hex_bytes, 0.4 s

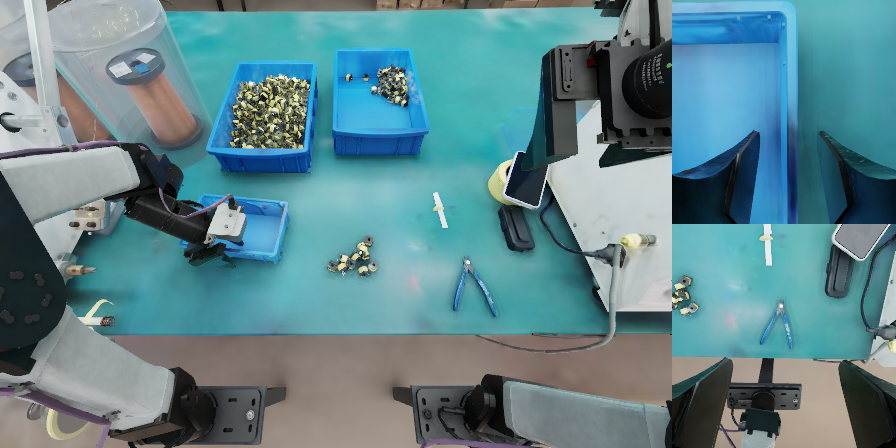R 270 243 227, 1 88 47, 100 -2 2, 87. L -212 513 224, 66 75 -9, -12 -1 -99, 47. Camera 550, -1 87 49, 100 1 0

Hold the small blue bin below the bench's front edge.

8008008008008008000008057F480480B80D803FFF
